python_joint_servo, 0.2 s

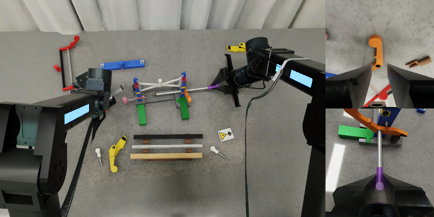R joints -2 143 99 -35 -33 84, 495 -174 62, 18 54 -82, 97 5 25, 11. L joints -9 134 76 -9 -16 -34, 477 223 47, 41 22 -88, -47 88 0, 22. Camera 148 36 761, 37 -4 -93, -9 -100 0
right.servo_j([-0.044, 2.497, 1.728, -0.602, -0.569, 1.462])
right.gripper.move(0.011)
left.servo_j([-0.158, 2.342, 1.330, -0.157, -0.272, -0.598])
left.gripper.move(0.022)

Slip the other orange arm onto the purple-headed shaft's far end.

right.servo_j([-0.024, 2.488, 1.708, -0.567, -0.551, 1.489])
right.gripper.move(0.000)
left.gripper.move(0.023)
